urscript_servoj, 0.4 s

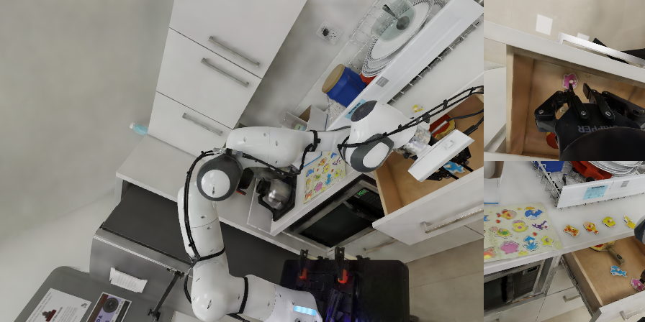R joints -34 53 -8 -102 12 154 -81, 449 -417 -89, -4 1 -100, -50 87 2, 32. Camera -26 -774 567, 49 86 -16, 31 -34 -89
servoj([-0.5972, 0.9275, -0.1413, -1.7839, 0.2136, 2.6856, -1.4194])
rq_move(163)

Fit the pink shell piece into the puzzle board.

servoj([-0.6343, 1.0042, -0.1061, -1.7149, 0.2207, 2.7171, -1.4649])
rq_move(162)
